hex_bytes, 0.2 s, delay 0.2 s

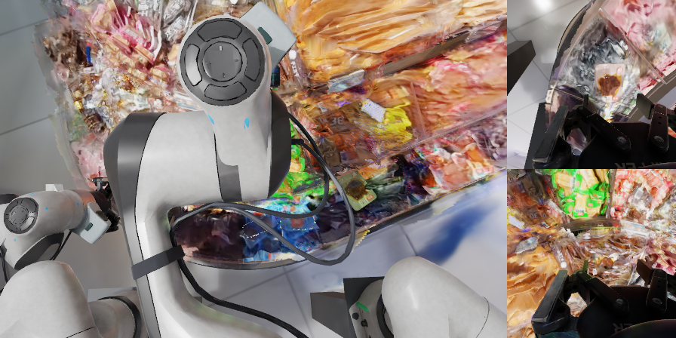R -35 573 325, -3 89 46, -100 -3 -2, 79. L -366 1038 209, 22 94 26, -4 -26 96, 78. Camera 1852, 0 96 28, 100 0 0

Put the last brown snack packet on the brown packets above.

8098057FE8008008001BE8008008008008008001C9
